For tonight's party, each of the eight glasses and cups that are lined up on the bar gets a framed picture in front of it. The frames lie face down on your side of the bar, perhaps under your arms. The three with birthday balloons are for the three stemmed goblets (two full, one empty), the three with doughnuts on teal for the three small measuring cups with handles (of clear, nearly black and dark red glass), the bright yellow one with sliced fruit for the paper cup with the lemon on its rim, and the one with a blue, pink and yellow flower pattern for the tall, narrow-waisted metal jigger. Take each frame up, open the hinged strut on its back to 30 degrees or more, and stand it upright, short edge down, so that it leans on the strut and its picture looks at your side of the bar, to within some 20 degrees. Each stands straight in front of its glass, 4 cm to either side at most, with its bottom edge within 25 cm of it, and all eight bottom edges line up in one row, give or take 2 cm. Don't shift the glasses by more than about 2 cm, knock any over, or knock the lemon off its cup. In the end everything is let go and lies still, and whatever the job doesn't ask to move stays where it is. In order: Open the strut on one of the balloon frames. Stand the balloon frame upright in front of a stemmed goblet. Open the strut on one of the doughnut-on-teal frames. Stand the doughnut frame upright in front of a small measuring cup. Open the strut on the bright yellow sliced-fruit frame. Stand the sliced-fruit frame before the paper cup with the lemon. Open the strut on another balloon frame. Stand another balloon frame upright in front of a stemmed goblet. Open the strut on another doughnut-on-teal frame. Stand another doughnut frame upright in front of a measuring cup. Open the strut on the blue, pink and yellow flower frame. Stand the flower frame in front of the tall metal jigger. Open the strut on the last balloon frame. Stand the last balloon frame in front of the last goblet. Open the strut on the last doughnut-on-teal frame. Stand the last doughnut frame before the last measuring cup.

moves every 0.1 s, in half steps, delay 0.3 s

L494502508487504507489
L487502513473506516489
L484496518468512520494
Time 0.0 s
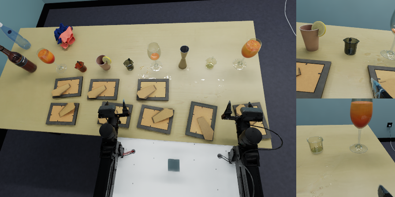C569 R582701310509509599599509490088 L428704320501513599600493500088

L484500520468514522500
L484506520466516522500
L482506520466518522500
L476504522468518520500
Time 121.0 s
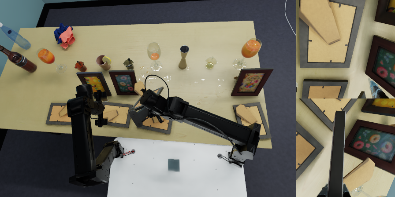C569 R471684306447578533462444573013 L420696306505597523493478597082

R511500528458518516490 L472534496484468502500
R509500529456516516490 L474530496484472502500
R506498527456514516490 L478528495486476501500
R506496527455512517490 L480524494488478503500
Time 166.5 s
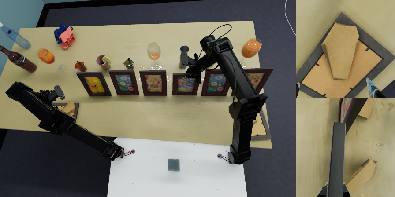C569 R520693343434575488506520598013 L341710318505600505558501418077

R502504498
R502504498
R502504498
hold
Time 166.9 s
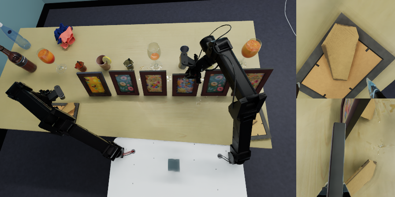C569 R520693343434574487505522597013 L341710318506600505558501418077

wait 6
R502500500500500498540 L500526500500500498500
R502498500499500496540 L498552502499500496500
R500484510504502501531 L493558504500500498500
R499466521510502506510 L491554506500500498500
R497452523512502509500 L493550506
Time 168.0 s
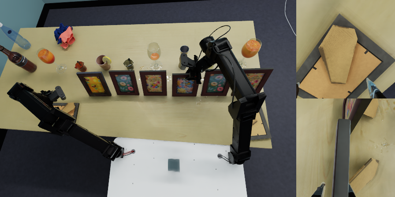C569 R520695342435574484505525597032 L342713317508600504558499418077

R499446521515500511500 L495546505
R497458513512500509500 L495526505
R496458511511500512500 L495520505
R497456513513500511500 L497518505
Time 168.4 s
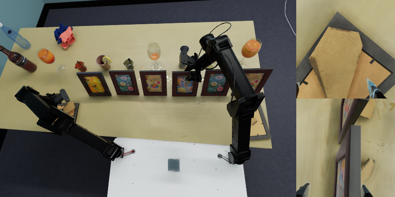C569 R520691344435575487505522598052 L341724317510599503558497418077

R495452513513500513500 L497518503
R496466511510500510500 L497512503
R496470509509500510500 L498508502
R496470509509500510500 L498506502
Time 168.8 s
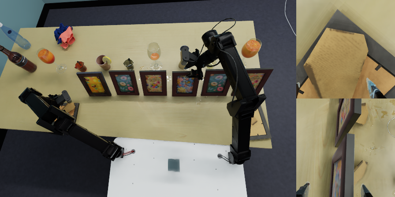C569 R520686346433574491505517598052 L341728318510599503558497418077

R496466509510500510500 L498506502
R496466509510500510500 L498504502
R496468509510500510500 L498504502
R496468509510500510500 L498506502
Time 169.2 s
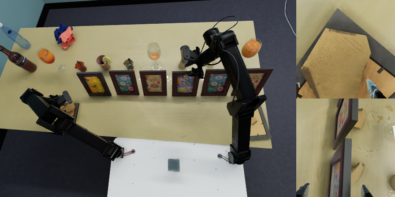C569 R520683346432573493505514599052 L341730318510599504558497418077

R496472509508500508500 L498504502
R495478507506500509500 L498502502
R497484505506500509500
R497484505506500507500
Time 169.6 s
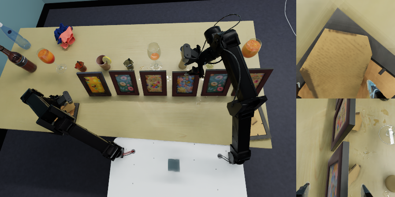C569 R520680347431572495505511599052 L341730318510599504558497418077

R495474507508500508500
R495474507510500508500
R498486502505500505500
R499490504
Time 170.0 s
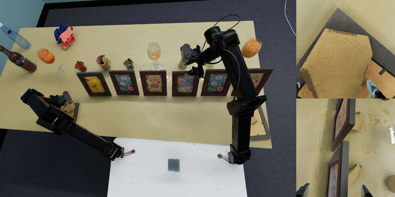C569 R520680347430572495505512599052 L341731318509599504558498418077

R498492502
R498496500
hold
hold
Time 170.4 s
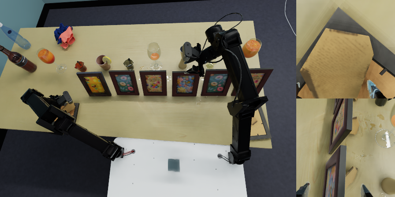C569 R520678348429570497504509600052 L341731318509599504558498418077

hold
hold
R500498500500500500535 L500500500500500498460
R500500500500500500535 L500500500500500498460
R500500500498500500520 L502500500500500498460
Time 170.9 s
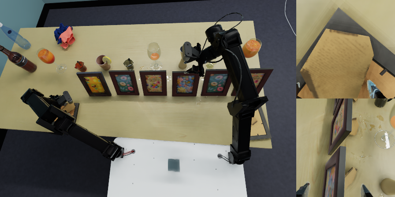C569 R520678348429570497504509600052 L341731318509599504558498418077

L500500500500500500460
L500500500500500500460
R502506500 L500500500500500500460
R502504500
